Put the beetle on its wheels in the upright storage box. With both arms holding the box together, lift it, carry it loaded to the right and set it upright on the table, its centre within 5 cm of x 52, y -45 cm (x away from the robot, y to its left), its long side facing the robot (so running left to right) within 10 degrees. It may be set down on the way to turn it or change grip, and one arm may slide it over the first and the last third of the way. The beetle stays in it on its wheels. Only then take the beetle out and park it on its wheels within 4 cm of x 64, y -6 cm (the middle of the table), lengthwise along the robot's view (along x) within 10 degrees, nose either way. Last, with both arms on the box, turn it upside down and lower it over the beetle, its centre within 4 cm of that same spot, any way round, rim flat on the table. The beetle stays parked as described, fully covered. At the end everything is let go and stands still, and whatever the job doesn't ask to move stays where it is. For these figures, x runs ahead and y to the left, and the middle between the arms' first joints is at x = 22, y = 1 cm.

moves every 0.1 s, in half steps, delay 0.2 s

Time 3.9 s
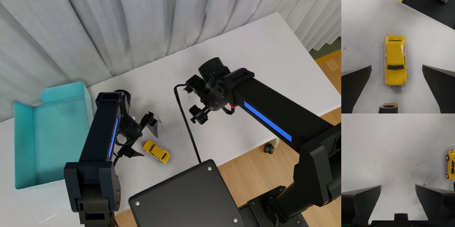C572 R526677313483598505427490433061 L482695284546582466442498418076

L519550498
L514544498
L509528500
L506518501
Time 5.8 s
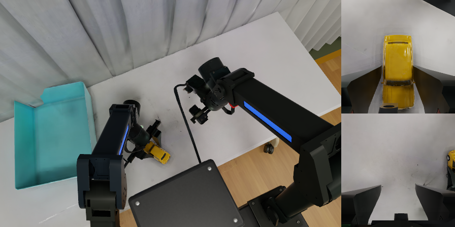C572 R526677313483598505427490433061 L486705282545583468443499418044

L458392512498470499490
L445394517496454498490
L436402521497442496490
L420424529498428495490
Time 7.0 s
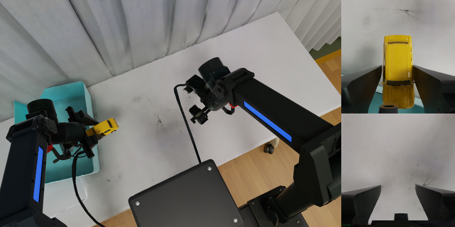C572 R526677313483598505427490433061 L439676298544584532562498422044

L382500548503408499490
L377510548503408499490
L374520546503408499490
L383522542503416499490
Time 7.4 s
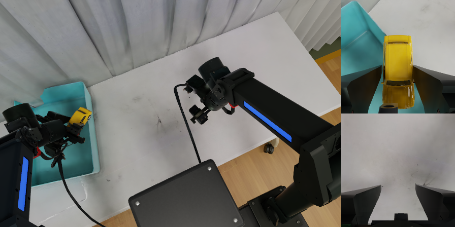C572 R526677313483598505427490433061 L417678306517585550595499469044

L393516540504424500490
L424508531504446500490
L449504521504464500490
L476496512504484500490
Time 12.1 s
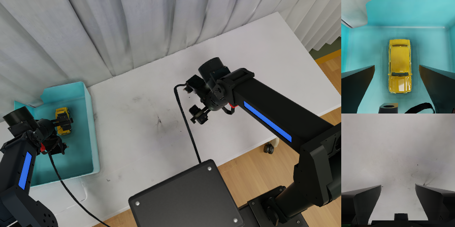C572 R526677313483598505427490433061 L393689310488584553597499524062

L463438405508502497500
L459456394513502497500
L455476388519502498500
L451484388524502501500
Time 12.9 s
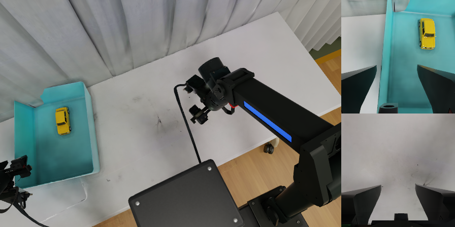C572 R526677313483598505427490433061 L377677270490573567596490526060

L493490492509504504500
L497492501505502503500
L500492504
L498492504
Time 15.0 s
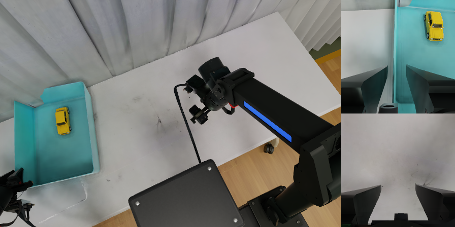C572 R526677313483598505427490433061 L375687266490568573597489523026

L502508496498500499474
L501506498498500499488
L503506499
L504506497
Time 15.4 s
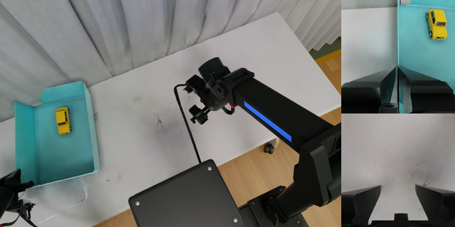C572 R526677313483598505427490433061 L375687266489568573597490524003

L505506498
L503506499
L503504499
L503504499
L503504499
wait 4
L503502499
L504502502500504500498
L509502504500508500498
L513502506500512500498
L520502510500518500498
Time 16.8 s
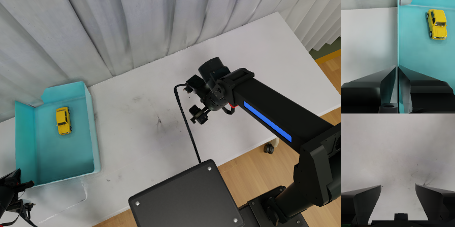C572 R526677313483598505427490433061 L375687267490567573597490522003

L525502513500524500498
L534502517500530500498
L541502521498534499498
L549502527498538499498
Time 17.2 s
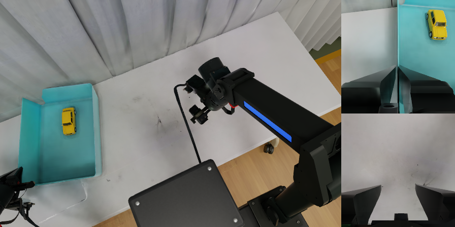C572 R526677313483598505427490433061 L377687269499567574599490510003

L553502529498542499498
R494500499 L563502534500546500498
R487500498 L571502538500550500498
R471498495 L577502543500552500498
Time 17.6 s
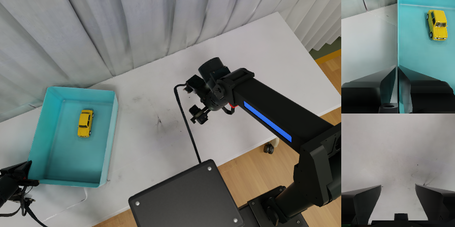C572 R526677313483598505427490433061 L386687275517567572598490486003

R458498495 L581502543498552499498
R444498492 L579502539498548499498
R440500490 L576502536498544499498
R438500489 L568502530498538499498
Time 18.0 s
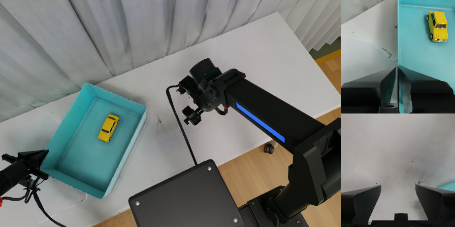C572 R518676312482598504428490431061 L400687284540567563589490455003

R440500490 L563502527497534501498
R439500492 L555502523497528501498
R439500492 L548502520497524501498
R446500491 L538502514497520501498
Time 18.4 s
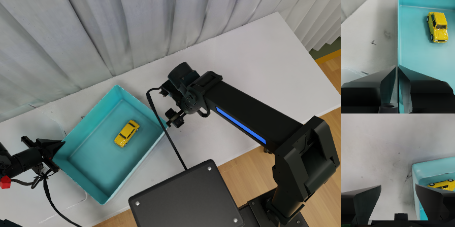C572 R504676310482598504428489431061 L412687290553566552576490436003

R453500492 L530502511497516501498
R469500495 L521502506497510501498
R483502498 L514502503497506501498
R495502502 L506502501
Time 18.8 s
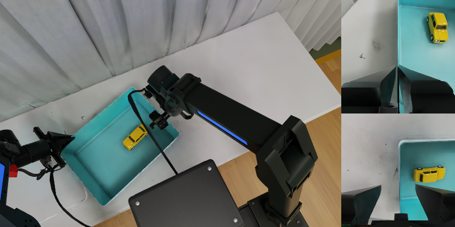C572 R494676308482598504428489431061 L418687293559566546568490428003

R501502503
hold
hold
R503502504
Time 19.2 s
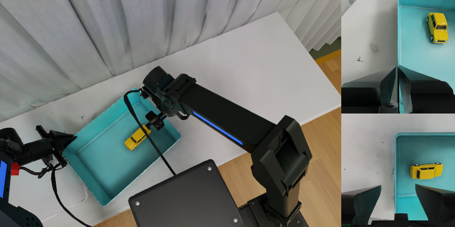C572 R493676308482598504427490432061 L419687293560566546567490427003

R503502504
hold
hold
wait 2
R501510498500500500485
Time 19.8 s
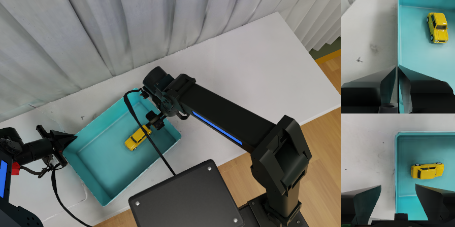C572 R494676308483598504427490432061 L419687293560566545567490427003

R499518497500500500485
R499540497500500500473
R497556496502502501480
R497562496502502501490
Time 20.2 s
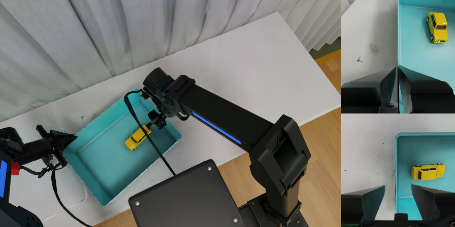C572 R494680308483598504427490432037 L419687293560566545567490427003

R496558500
R496540503
R496526503
R496512503502500501473
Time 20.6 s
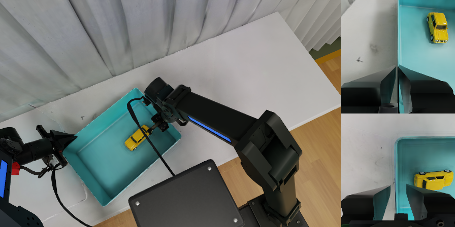C572 R494690307483599504426491433028 L419687293560566545567490427003

R499506502500500500473
R501504498500500500488
hold
hold
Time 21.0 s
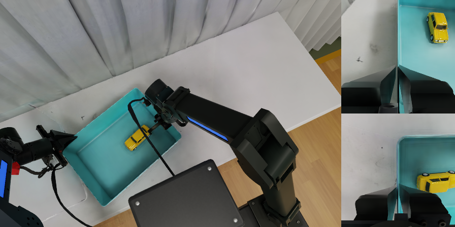C572 R494692308484599506426492433003 L419687293560566545567490427003

hold
hold
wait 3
R498498499 L499498497
R498494499 L499494497
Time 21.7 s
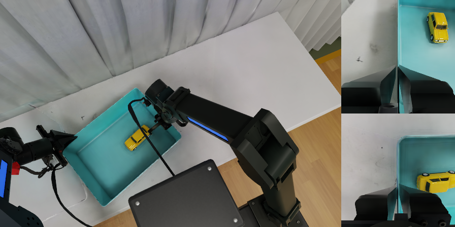C572 R494692308483598506426492433003 L419687293559567545567490427003

R503484499 L504484502
R508474502 L507474504
R519464507 L519462512
R526454515502502501499 L529450523506502496498
R539456524 L540448536510502494498
R546462528504504502499 L546454541510504494498
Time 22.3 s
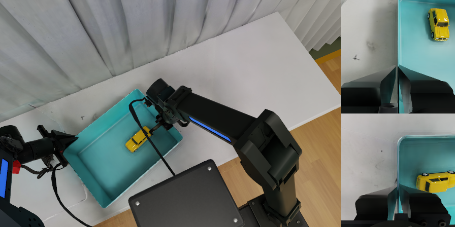C572 R497688307484599503426490433003 L421686293558570541567488426003

R557472533504506502499 L558462549510504494498
R564478537505506503499 L564468555510504494498
R576482540505508503499 L576472563512506495498
R583484544505508503499 L583474566512506495498
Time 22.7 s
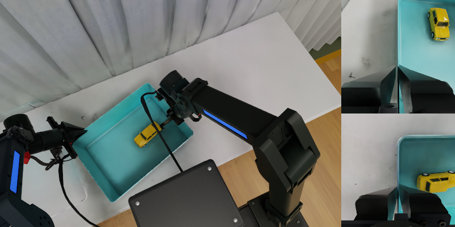C572 R507685311485599504424490436003 L432683300559571538564487424003

R596484546505508503499 L594474572512508495498
R604484548505510503499 L603474576511508492498
R617484548505510503499 L616474581511510492498
R624484547504512502499 L625476581511510492498
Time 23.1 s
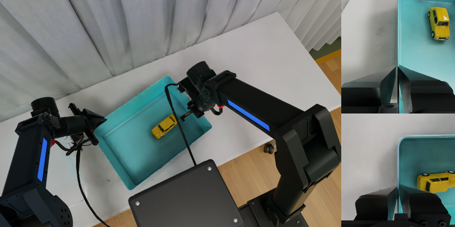C572 R526685317485599505420491441003 L449682310561571535560488421003

R629484542503512504499 L631476577509510491498
R630484536503512504499 L633476574509510491498
R623486526503512504499 L627478564507510490498
R615486520503510504499 L620478556506510492498
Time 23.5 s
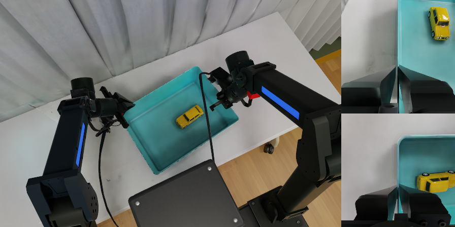C572 R551685324486599507416491447003 L474683323563571531553489416003

R603486514502508505499 L610478544506510492498
R594486509502508505499 L602478538504508491498
R580486509502506505499 L591480532504508491498
R571488506502506505499 L582482528504506491498
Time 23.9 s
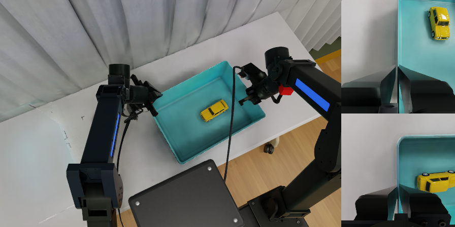C572 R573685327486599508412492453003 L496683331566571527547489413003

R558492505502504505499 L569486523504506491498
R549496505502504505499 L561488522504506493498
R538502505502504505499 L547496517504504493498
R530508504502502505499 L540502513504502493498
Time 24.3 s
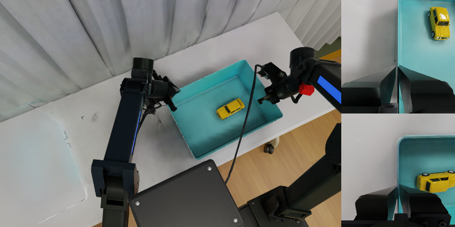C572 R586686327487599509410492457003 L510684335567570524544489411003

R517512506504502506499 L529506514504502493498
R511514505504500506499 L520508514504502491498
R500512504503500508499 L511506510504502493498
R496510503 L507508508504500493498
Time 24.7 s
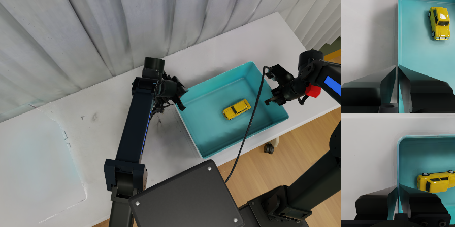C572 R591690327487599509410492458003 L515687336567571523543489410003

R496506503 L505508507504500493498
R496502504 L504508506504500493498
R496500504 L501508507503500495540
R496500504 L501508507502500496540
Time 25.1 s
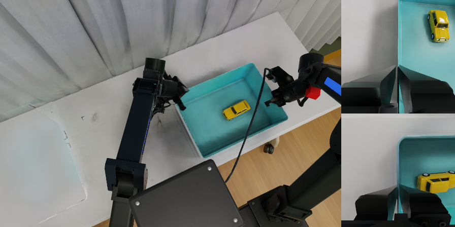C572 R591692327485598509410490458003 L516687336568569524542490410003

R496500504 L504500504501502494537
R496500504 L509490500503504490517
R496500504 L511488501504504491505
R494500504 L510488503504506491500
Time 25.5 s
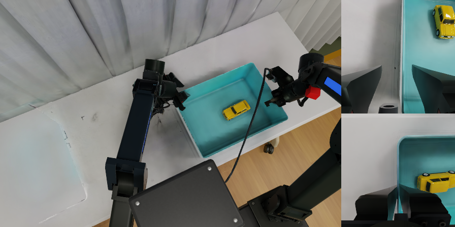C572 R591692327485598509410490458003 L514690337566571525545489411049

R496500504 L508490502504504493500
R496500504 L507490499503504495500
R496500504 L504492502
R496500504 L502494501
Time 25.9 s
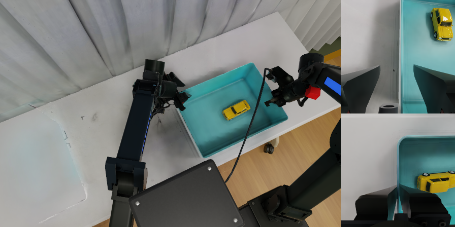C572 R591692327485598509410490458003 L515690337568569524543489411049

R496500504 L502494501
R496500504 L502496501
R496500504 L499496502
R496500504 L499496502
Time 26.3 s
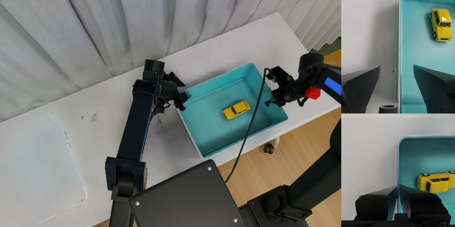C572 R591692327485598509410490458003 L516690337569568524543489410049

R496500504 L502496501
R496500504
R496500504
R496500504
R496500504
R496500504
R496500504
R496500504 L493490501
R496500504 L485484499
R496500504 L464472495
R496500504 L443462494
R498500504 L419464488
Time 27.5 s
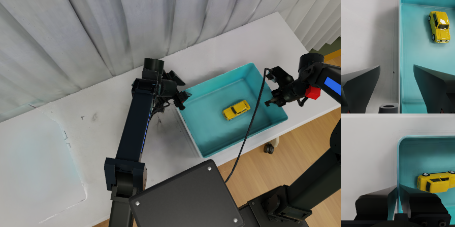C572 R591692327485598509410490458003 L514686337569568525542490410049

R503500504 L408468483
R514500507 L410476470
R525500508 L413484459
R541500507 L431490432498502499511
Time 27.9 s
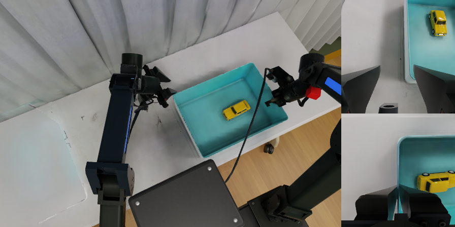C572 R592692328484598510410489458003 L497678335569568525543489410049

R554500505 L446494410500502500511
R571500502 L464496393504502500506
R579500499 L474498382
R586502498496500496499 L475500376
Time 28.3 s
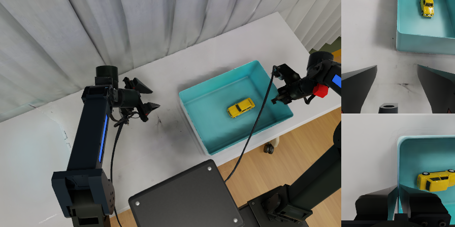C572 R599692331482598512410489458003 L485676318569568524543487411059

R591502497496498496499 L473500375
R588500495495498497499 L474502386
R584502493493498496499 L479502395
R571502493493498496499 L486502426
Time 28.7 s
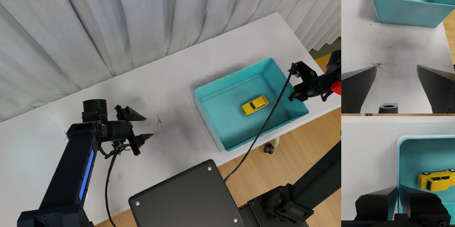C572 R615692334482597514410489458003 L481675293569567525543489411059

R561502490493498496499 L491500451
R548502488493500496499 L496502476
R543502486493500496499 L499502488
R532502485492500498499 L500502496
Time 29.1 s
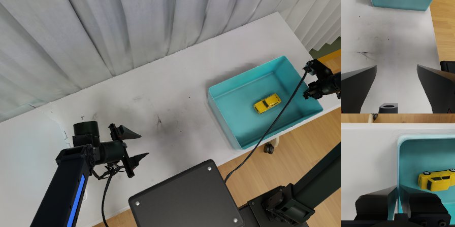C572 R625692335482597514410489458003 L479675283570567525543490410059

R525502486494500499499 L500502496
R517502484495500497499 L500502496
R513502484493500496499 L501502494
R511504483493500496540 L500502496
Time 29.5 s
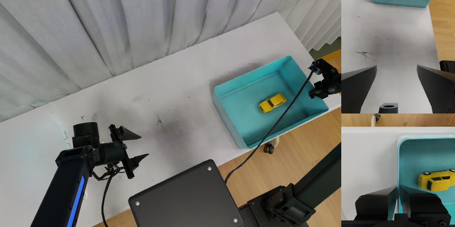C572 R628692336482597513410489458003 L479675283570567525542490410059

R511502483495500497540
R506500487496500500537
R504498491496500500517
R501496494497498501505
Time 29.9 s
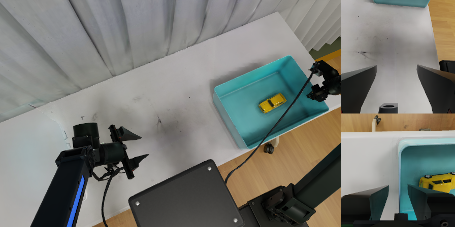C572 R630693334483598512410490459045 L479675282570567525542490410059

R502498496
hold
hold
hold
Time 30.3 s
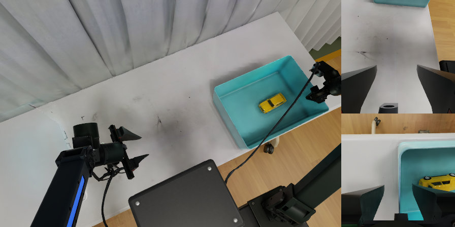C572 R630692333483598510410489458050 L479675282570567525542490410059

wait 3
R500488500
R500478500
R498452499
R497428501501498498500
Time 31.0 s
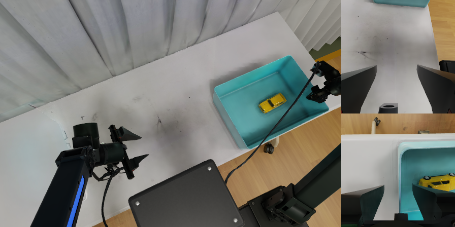C572 R630691333483598510410488458050 L479675282570567525542490410059

R487426500502482496533
R476436495500468496533
R462464492499448493519
R455484491501434489500
